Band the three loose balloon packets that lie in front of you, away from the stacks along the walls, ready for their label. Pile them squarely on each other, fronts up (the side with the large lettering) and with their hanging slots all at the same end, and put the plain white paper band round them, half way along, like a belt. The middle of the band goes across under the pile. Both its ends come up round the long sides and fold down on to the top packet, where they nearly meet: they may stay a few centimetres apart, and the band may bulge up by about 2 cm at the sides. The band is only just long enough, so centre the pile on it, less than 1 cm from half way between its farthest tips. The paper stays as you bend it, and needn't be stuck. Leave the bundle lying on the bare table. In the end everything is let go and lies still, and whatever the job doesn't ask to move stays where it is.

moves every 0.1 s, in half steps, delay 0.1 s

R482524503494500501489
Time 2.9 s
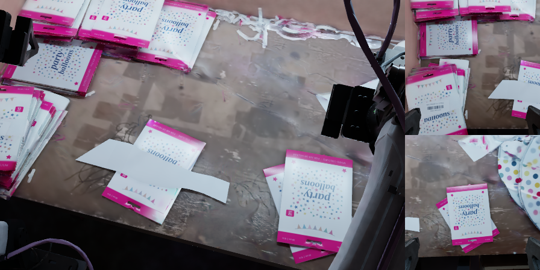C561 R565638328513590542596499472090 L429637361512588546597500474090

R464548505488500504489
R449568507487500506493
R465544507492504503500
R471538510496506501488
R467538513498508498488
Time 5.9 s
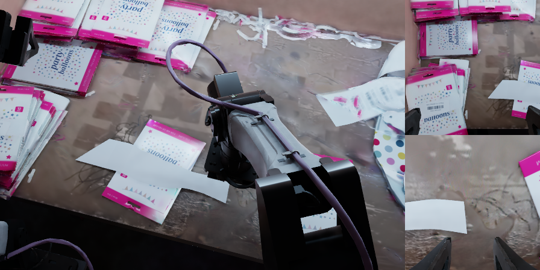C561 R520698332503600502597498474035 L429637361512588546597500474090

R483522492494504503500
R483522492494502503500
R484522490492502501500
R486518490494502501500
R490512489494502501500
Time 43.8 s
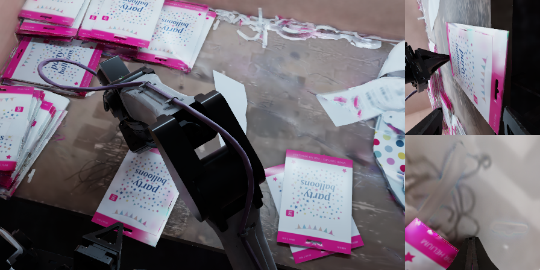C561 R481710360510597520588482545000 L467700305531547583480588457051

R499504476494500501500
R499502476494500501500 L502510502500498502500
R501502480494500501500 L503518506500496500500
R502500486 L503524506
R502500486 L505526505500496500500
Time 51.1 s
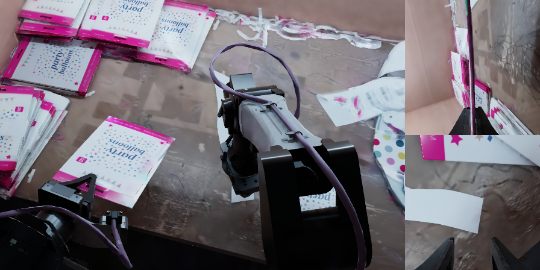C561 R525701326500599488528489405030 L460667320529545585479589460004

R516492530523526495500 L482506515505496493497
R517492532522522495500 L484506512503496494497
R517490534522520495500 L484506512503496495497
R517492532522518495500 L484506512503496495497
R518492530522518495500 L484508512503496495497
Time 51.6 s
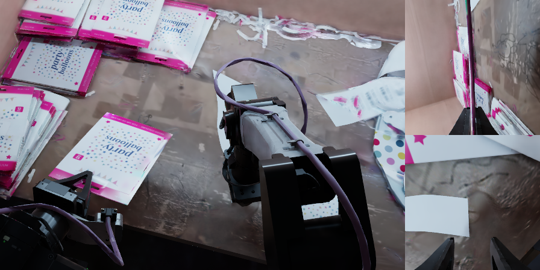C561 R525703323499599488517489402030 L458668321530543585481590462004

R517488536522516495500 L485506510503496495497
R518486542522512495500 L489504508501496496497
R517484546522508495500 L491502507501494496497
R518484544521506493500 L491504505501494496497
R518482542521504493500 L491504505501496496497
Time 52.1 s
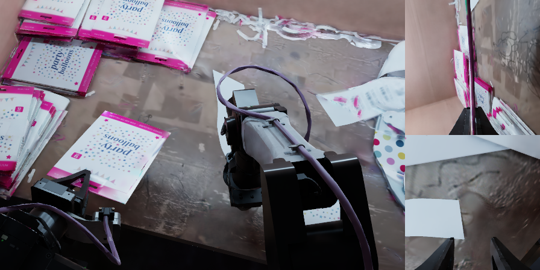C561 R525704322498599489512489401030 L457668322530542586481591462004

R518482542519504493500 L491504505
R517484538517502494500 L493502505
R514490528513502494500 L496498503
R509492523509500495500
R504492518506500497500
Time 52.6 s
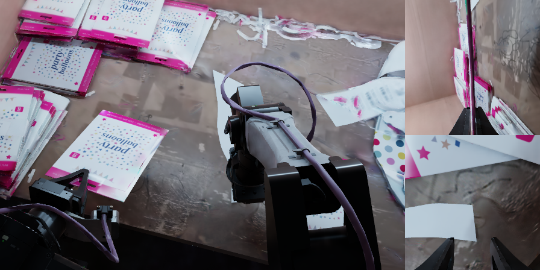C561 R527703326500600496510496401030 L456668322530541586483591463004

R501494510
hold
hold
R499502496
R499502496
R499502496
R499502496
R499502496
R499502496
R499502496
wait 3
R500518498
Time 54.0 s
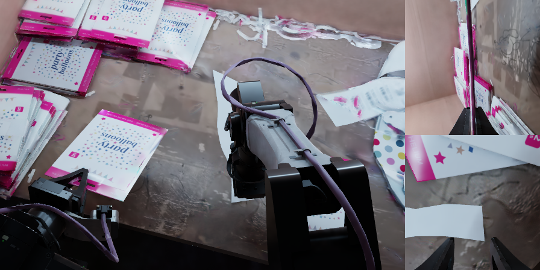C561 R528702327500600498510498401030 L456668322529541586483591463004

R498530498
R498540498498498500500
R499540496
R497534496
R498530498
R498524498
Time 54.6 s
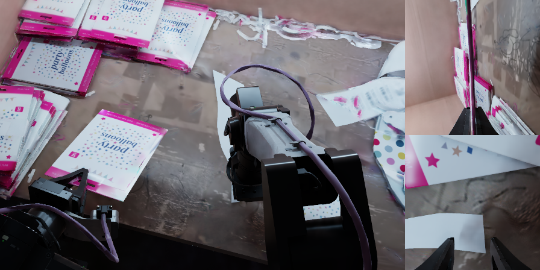C561 R528707327500600497510497401030 L456668322529541586483591463004

R498526498
R497526496
R499524494
R499522494
R499520496
